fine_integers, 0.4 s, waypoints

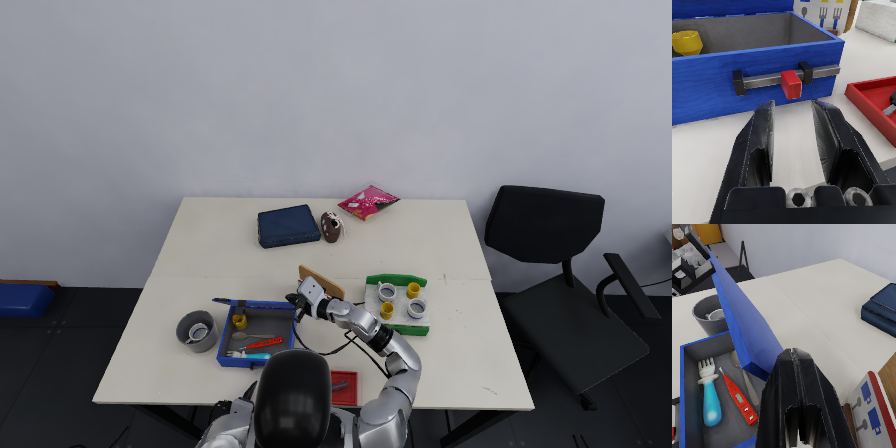R 330 62 193, 44 85 -28, 89 -46 0, 0. L 145 139 47, 95 -29 -13, -29 -96 0, 25. Camera -116 -47 1008, 66 -2 -75, -1 -100 1
33014,6214,19309,-18031,-10973,-13519,0,14502,13902,4677,22096,-3300,19311,2537

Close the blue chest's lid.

23942,7490,13748,-17631,-11200,-13287,0,14468,13872,4672,22089,-3304,19306,2382
